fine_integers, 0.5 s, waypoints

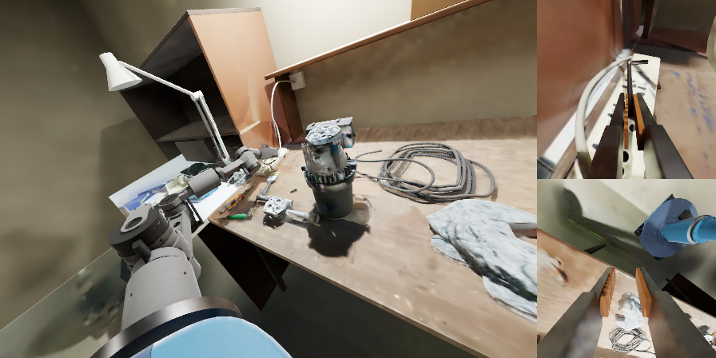R 369 -270 242, 0 0 -100, -73 68 0, 20. L 625 824 59, 68 52 -51, 60 -80 0, 5. Base. Head 57 42. Camera 206 37 441, 35 79 -50, 77 -55 -32
36948,-26976,24227,-12464,28796,-9,1983,62473,82392,5949,-23607,-7921,-13390,467,0,0,0,9908,7276

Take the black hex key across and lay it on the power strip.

36940,-26986,24231,-12456,28795,-4,1954,62744,82474,5560,-23665,-7917,-13361,0,16,35,0,9904,7279
